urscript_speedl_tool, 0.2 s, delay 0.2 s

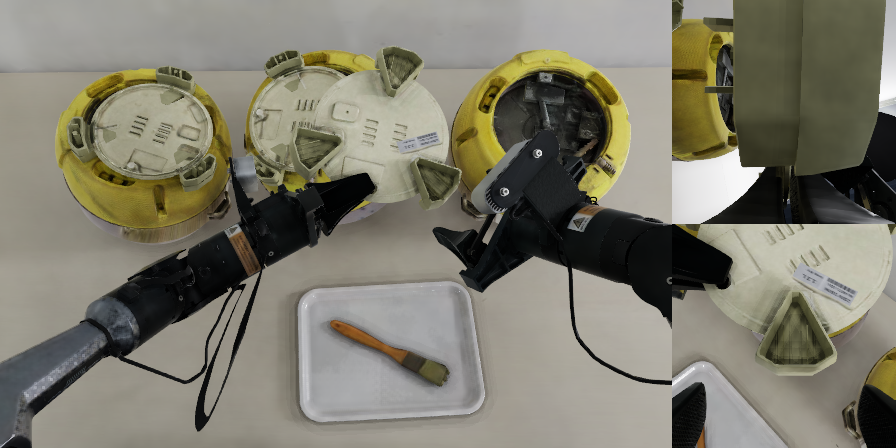R 124 549 284, -53 64 55, 69 -6 72, 83. L 5 566 319, 86 0 51, 15 -96 -25, 4. Camera 863, -3 90 44, 100 4 0

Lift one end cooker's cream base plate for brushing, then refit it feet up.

speedl(in_tool([0.000, 0.000, 0.001, -0.02, 0.01, 0.00]), a=5) # right
rq_move(41) # right
speedl(in_tool([0.000, 0.000, 0.000, 0.00, 0.00, 0.00]), a=5) # left
rq_move(255) # left
